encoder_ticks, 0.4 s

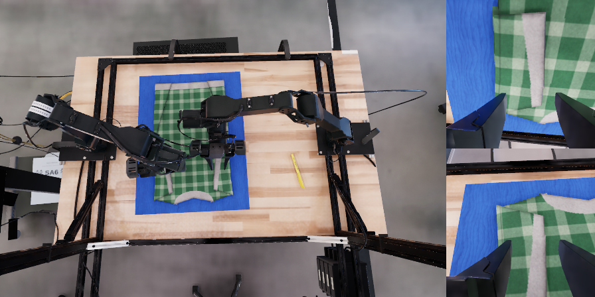R joints 0 132 118 -76 -47 -88, -119 -9 148, -73 0 -68, 2 100 -3, 37. L joints -19 95 77 -69 10 -117, -138 181 148, -19 1 -98, 11 -99 -3, 37. Camera -273 -29 1014, 24 0 -97, -2 -100 -1
2046,3550,3394,1181,1514,1043,37,1827,3125,2929,1261,2166,715,37

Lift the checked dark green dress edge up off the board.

2121,3472,3319,1291,1655,1310,33,1768,3099,2907,1303,2104,847,38
